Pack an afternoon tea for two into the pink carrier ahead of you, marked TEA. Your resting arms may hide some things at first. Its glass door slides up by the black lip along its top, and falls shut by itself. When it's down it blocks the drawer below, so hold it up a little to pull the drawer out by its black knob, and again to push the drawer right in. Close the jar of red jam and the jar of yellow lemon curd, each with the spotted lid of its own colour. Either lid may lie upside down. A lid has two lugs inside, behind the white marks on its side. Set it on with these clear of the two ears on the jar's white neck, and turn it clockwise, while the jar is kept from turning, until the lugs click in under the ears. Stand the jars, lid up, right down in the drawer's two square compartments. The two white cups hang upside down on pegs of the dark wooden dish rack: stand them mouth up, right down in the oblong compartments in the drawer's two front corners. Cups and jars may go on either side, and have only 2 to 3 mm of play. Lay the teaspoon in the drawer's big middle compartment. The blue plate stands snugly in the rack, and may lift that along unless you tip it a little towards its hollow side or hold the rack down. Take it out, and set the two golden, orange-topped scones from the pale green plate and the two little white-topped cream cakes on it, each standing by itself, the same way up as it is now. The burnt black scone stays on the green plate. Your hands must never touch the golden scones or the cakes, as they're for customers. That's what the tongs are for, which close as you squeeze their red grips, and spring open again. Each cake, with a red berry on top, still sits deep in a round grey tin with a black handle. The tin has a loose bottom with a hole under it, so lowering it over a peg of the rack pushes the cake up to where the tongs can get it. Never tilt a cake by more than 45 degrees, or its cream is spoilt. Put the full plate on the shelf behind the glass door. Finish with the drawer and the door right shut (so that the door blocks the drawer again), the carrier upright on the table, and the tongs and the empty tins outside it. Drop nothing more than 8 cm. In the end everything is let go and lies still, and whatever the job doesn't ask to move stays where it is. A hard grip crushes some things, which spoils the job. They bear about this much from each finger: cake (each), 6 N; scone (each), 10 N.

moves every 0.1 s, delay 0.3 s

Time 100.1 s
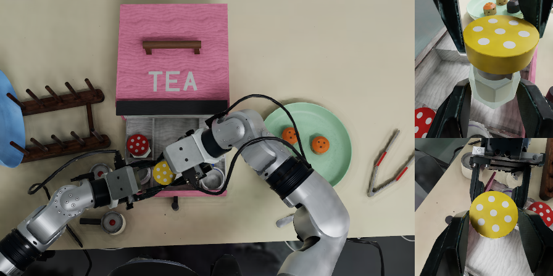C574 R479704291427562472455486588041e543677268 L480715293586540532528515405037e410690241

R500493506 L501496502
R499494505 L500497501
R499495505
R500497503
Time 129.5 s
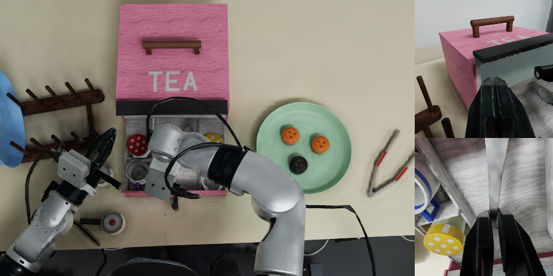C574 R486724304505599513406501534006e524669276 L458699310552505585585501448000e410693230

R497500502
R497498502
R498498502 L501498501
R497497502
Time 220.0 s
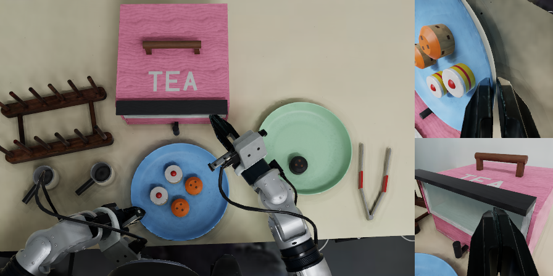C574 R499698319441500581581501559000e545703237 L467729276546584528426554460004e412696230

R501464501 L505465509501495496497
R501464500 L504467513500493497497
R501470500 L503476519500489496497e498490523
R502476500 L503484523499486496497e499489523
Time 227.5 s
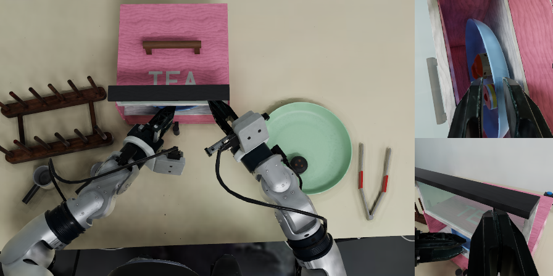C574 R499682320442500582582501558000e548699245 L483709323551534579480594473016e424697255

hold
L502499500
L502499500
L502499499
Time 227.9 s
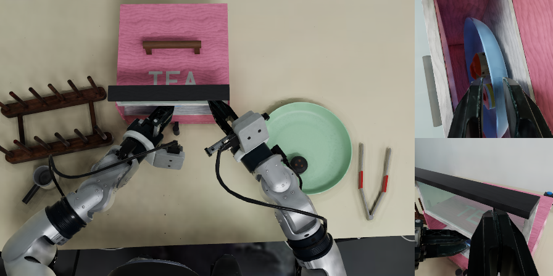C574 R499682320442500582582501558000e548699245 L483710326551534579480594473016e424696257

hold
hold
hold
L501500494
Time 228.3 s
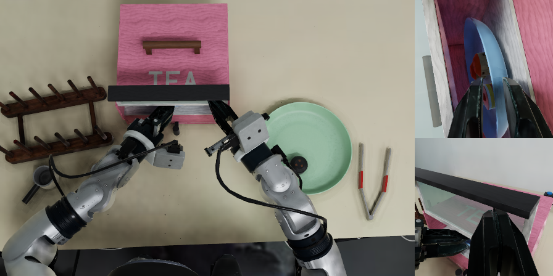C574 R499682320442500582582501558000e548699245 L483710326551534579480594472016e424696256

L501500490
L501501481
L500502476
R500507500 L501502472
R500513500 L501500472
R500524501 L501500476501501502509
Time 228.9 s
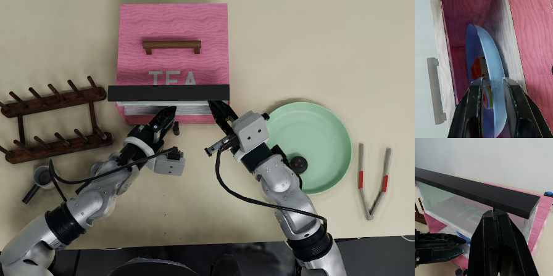C574 R499682320442500582582501558000e548699245 L483709322552533579482594472016e423697254

R500531501 L500500481501501502509
R500532501 L500502489500500502505
R500530500 L500503494
R500525499 L500503497
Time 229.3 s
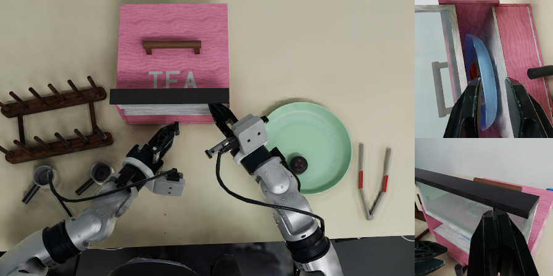C574 R499687320442500582582502558000e547700243 L483709313552533579482594472022e421699249

R500522499 L500503498
R505515491 L500503498
R510510484 L500504498
R515504475501499500530 L500503498
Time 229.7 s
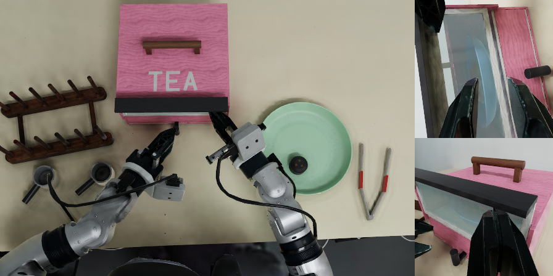C574 R499697320442500582582502558000e545703239 L483708311552533579482594473025e420699248

R518499472501499500530 L500502499
R516497475501499501521
R511496480
R505497489
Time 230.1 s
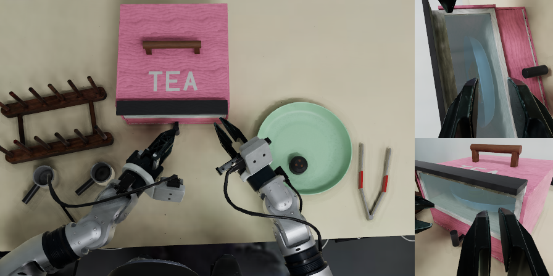C574 R504701315443501582582501557018e547703232 L483709311551534579481594472025e420699248

R502499494
R500500497
R500501498
R500502498
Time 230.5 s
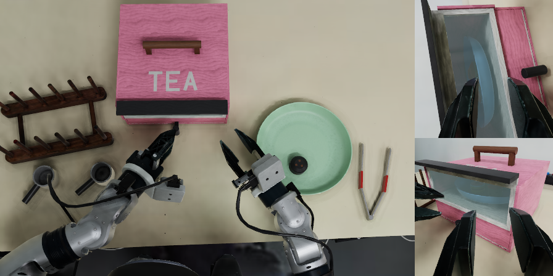C574 R508700309443500582582501557029e550702226 L483709311551534579481594472025e420699248

R500503498
R500503498
R499502499
hold
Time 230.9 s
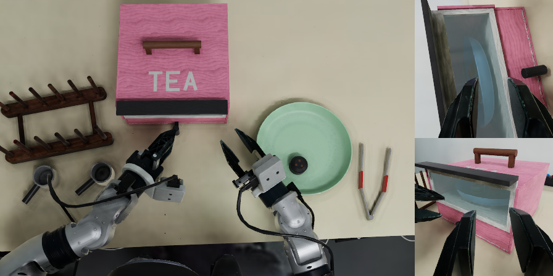C574 R508700309442499582582501558029e550702226 L483709311551534579481594472025e420699248

hold
hold
hold
hold
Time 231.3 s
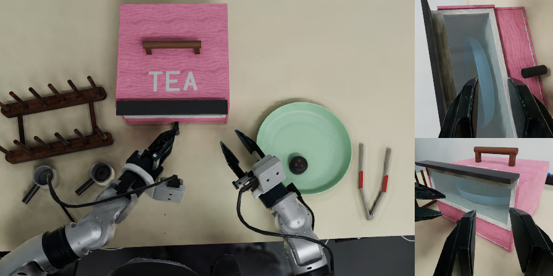C574 R508700308442499582582501558029e550702225 L483709311551534579481594472025e420699248

hold
hold
hold
hold
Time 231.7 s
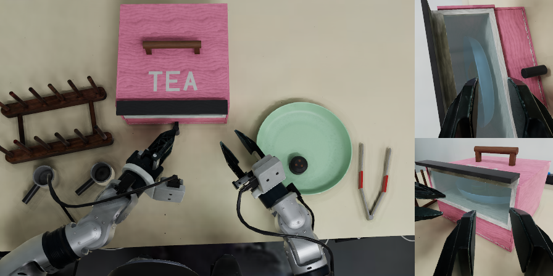C574 R508700308442500582582502558029e550702225 L483709311551534579481594472025e420699248

hold
hold
hold
hold
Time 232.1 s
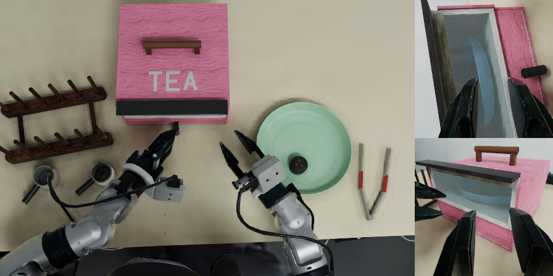C574 R508700308442500582582502558029e550702225 L483709311551534579481594472025e420699248

done
